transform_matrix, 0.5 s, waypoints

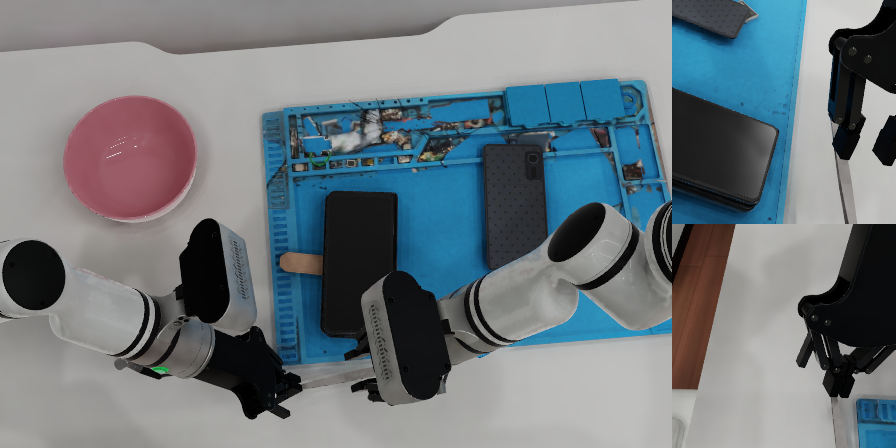R 271 -19 104, -4 50 -87, 100 9 0, 25. L 267 53 80, -21 -57 -79, -95 -8 31, 2. Camera 162 19 939, 30 -4 -95, -12 -99 0
right matrix: -0.074 0.996 -0.045 0.271 0.862 0.086 0.500 -0.019 0.502 -0.002 -0.865 0.104; gripper: 0.025
left matrix: 0.237 -0.948 -0.211 0.267 -0.817 -0.077 -0.572 0.053 0.526 0.308 -0.793 0.080; gripper: 0.002

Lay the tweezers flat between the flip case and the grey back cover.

right matrix: -0.072 0.996 -0.044 0.270 0.862 0.085 0.499 -0.009 0.501 -0.002 -0.865 0.077; gripper: 0.024
left matrix: 0.240 -0.948 -0.210 0.267 -0.815 -0.078 -0.575 0.053 0.528 0.309 -0.791 0.080; gripper: 0.000
